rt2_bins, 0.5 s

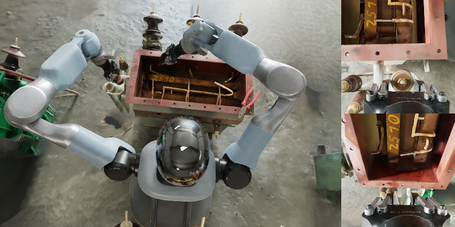R 507 112 807, 1 64 -77, -100 2 0, 32. L 442 337 710, -2 -19 -98, -100 6 1, 49. Camera -42 33 1701, 30 1 -95, 7 -100 2

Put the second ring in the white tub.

0 128 128 128 128 128 128 175 123 140 119 134 128 126 238
